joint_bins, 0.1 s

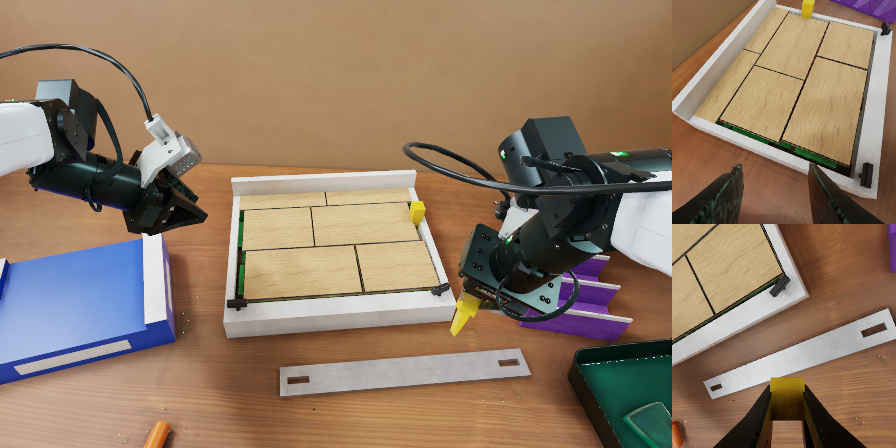R joints 13 85 68 -53 -7 33, 320 -159 158, 30 18 -93, -29 -92 -28, 20. L joints 10 111 88 -45 46 62, 450 212 161, 38 -66 -65, -86 -50 0, 41. Camera -19 8 590, 72 0 -69, 3 -100 3

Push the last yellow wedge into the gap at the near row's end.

129 131 127 142 134 121 19 128 128 128 128 128 128 110
